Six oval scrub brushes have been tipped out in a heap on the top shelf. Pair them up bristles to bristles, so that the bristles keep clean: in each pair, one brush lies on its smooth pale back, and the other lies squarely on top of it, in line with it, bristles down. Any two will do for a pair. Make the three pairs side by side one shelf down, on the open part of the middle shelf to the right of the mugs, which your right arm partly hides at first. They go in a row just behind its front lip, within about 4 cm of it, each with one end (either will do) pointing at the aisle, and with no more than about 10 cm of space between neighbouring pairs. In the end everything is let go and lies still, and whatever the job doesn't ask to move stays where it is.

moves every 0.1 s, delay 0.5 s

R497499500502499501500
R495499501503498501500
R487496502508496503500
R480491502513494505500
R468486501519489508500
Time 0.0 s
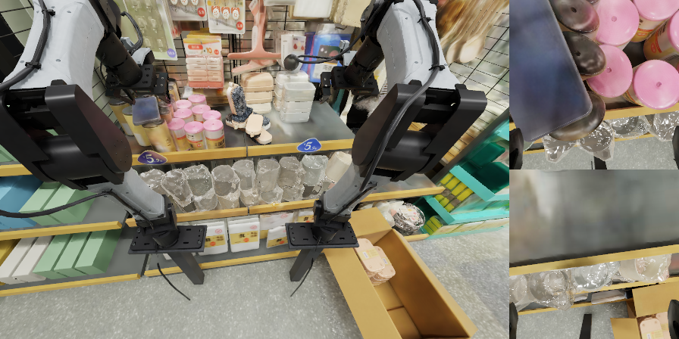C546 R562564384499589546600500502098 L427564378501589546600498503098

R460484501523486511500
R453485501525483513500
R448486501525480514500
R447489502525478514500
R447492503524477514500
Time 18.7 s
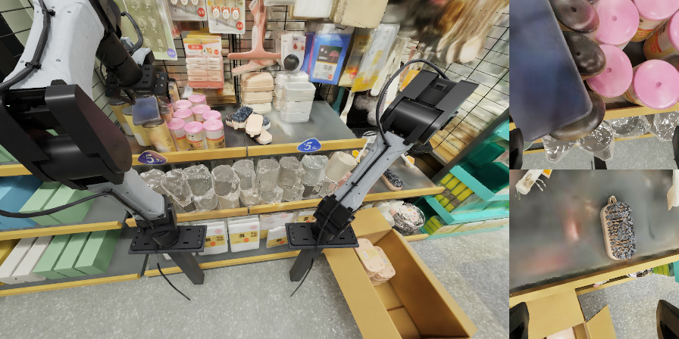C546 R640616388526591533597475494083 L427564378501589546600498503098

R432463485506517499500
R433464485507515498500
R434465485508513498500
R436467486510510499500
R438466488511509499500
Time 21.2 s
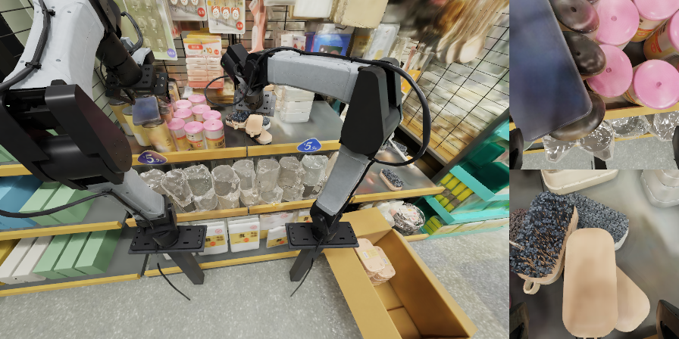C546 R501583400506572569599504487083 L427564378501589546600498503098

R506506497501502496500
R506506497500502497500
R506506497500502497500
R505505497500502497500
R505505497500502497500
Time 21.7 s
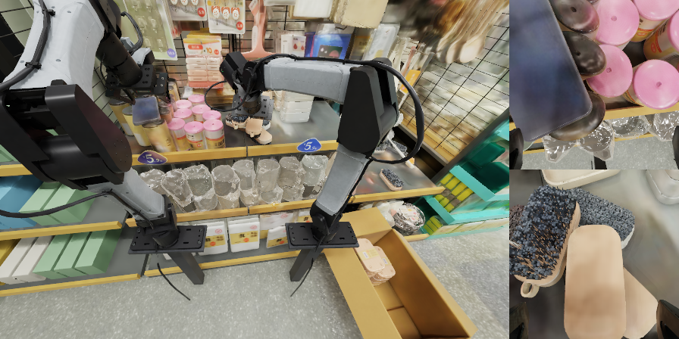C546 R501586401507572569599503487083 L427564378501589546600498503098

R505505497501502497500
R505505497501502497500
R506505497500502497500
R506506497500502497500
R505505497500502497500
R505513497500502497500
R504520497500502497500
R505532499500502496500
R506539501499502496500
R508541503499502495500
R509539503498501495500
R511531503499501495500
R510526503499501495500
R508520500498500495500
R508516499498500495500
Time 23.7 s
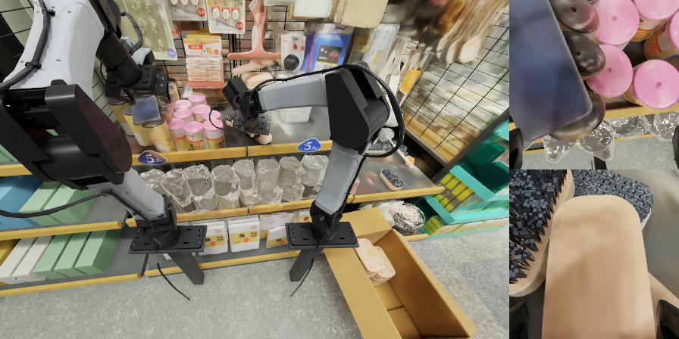C546 R500603405508571570599503486083 L427564378501589546600498503098

R507510495498501497460
R507510495498501497460
R507500495499501498490
R507490495501501499490
R507475495
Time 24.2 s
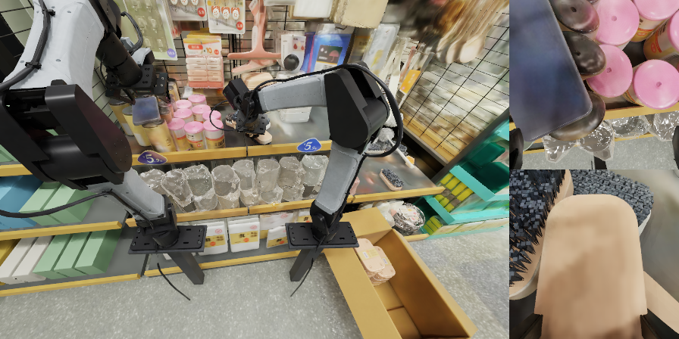C546 R500603405508571570599503486051 L427564378501589546600498503098

R507461495
R512442497502501501490
R516424500505501503490
R537418501505503504490
R554423499504503503490
R569443496501503501490
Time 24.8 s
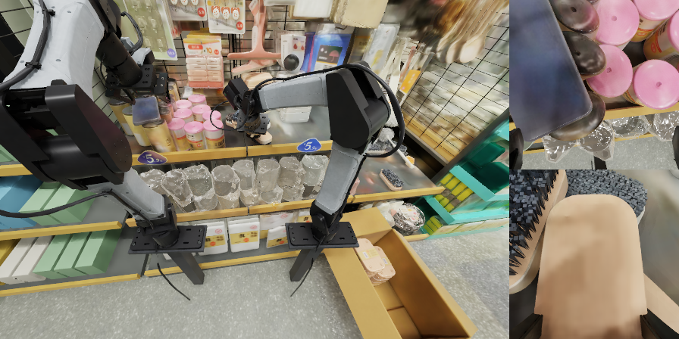C546 R502602403511574567599498486051 L427564378501589546600498503098

R573460494498500500490
R575477492495498499490
R574487491494496498490
R572497489494495498490
R571507487493494498490
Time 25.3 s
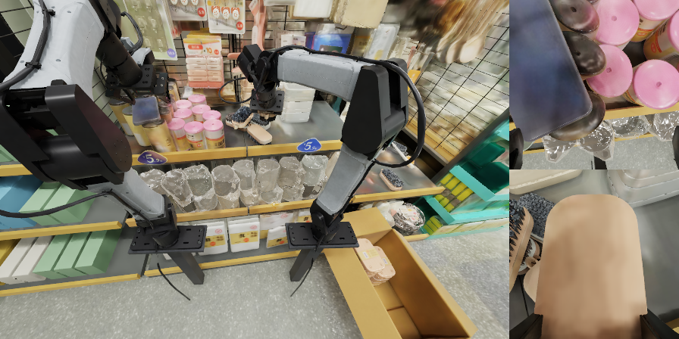C546 R520580402516576563598497479051 L427564378501589546600498503098

R570515488492493499490
R568518491493492500490
R566520492496490501490
R565523494497489502490
R564527495498487502490
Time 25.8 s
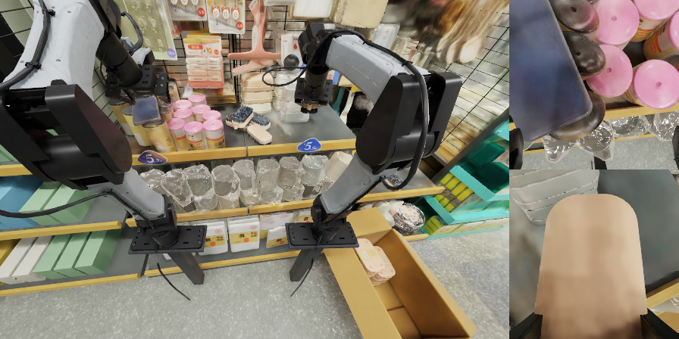C546 R556577400521581554596494472051 L427564378501589546600498503098

R563529497499486501490
R561530497502484501490
R561529497504482500490
R559532497505480499490
R557534499507479499490
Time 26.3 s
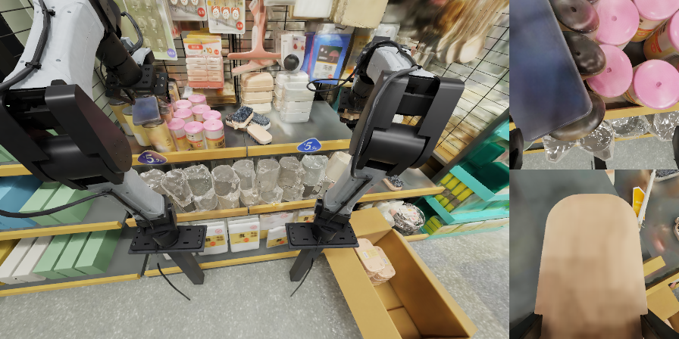C546 R591585397522584549595493470051 L427564378501589546600498503098

R555535502509478498490
R555532505511478497490
R552534508512478496490
R549538509513478496490
R542546509513480497490
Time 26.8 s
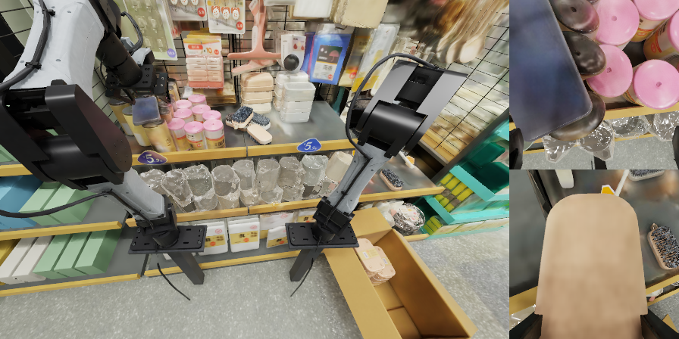C546 R623601393515584552598495480051 L427564378501589546600498503098

R539551509513481497490
R530550509512484497490
R524548509511486497490
R515538509509489498490
R510531510508492497490
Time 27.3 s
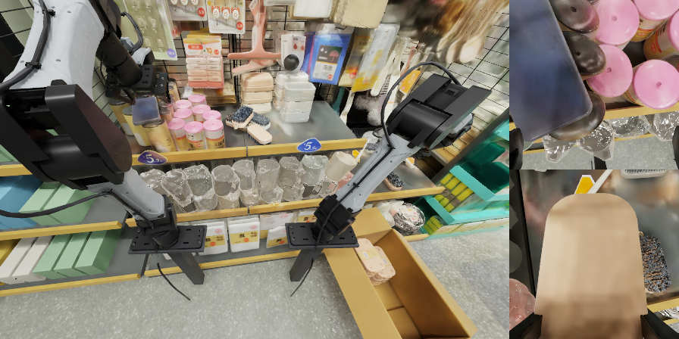C546 R647625391504579561600496498051 L427564378501589546600498503098

R506517509507494497490
R504507508506496498490
R503498508506497499490
R504493507506498499490
R503491507505498499490
